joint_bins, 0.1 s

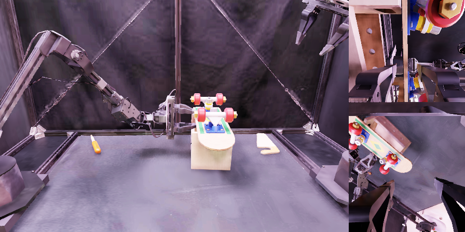R joints -34 -42 9 1 99 108, 103 -319 384, 21 33 -92, -76 -53 -37, 57. L joints 41 38 13 -127 64 58, 258 -65 134, -5 -100 0, -1 0 100, 35. Camera -467 43 409, 94 -4 -34, -4 -100 0

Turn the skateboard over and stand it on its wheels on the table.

128 128 128 128 128 128 255 128 128 128 128 128 128 152
